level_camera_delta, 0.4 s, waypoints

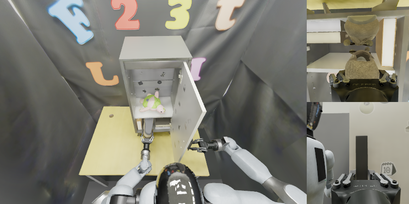R 226 768 320, -98 -17 -8, -8 0 100, 30. L -48 995 558, 5 -13 99, -100 -1 5, 79. Camera 1266, 0 74 67, 100 0 0

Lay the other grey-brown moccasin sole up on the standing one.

R502500504500502500470 L506507521503495501459
